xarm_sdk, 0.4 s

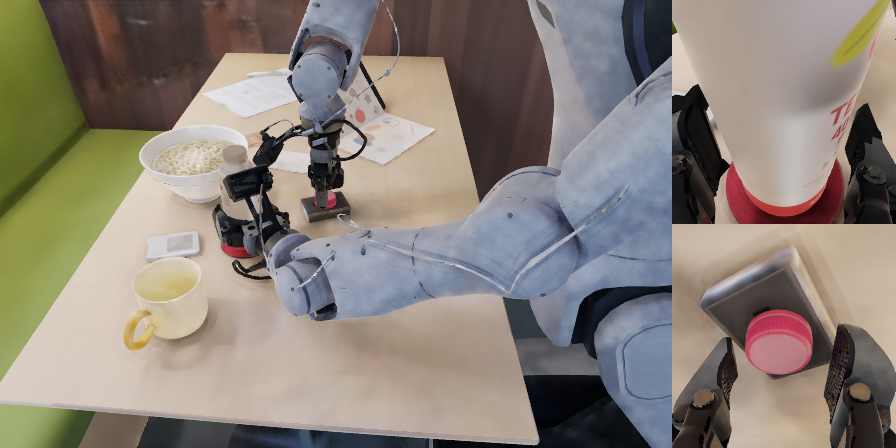R 370 -227 36, 0 0 -100, -10 -100 0, 58. L 509 -126 63, 61 -78 -10, -79 -62 0, 78. Camera 297 596 591, 5 -80 -60, -100 -6 0
right.set_servo_cartesian([370.5, -226.8, 35.5, 179.9, 0.2, -5.6])
right.set_gripper_position(405)
left.set_servo_cartesian([508.7, -126.2, 63.1, -179.8, -84.1, -52.0])
left.set_gripper_position(549)

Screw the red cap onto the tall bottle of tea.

right.set_servo_cartesian([371.0, -224.9, 36.3, 180.0, 0.1, -5.6])
right.set_gripper_position(374)
left.set_servo_cartesian([508.8, -126.3, 62.8, -179.6, -84.0, -52.3])
left.set_gripper_position(519)
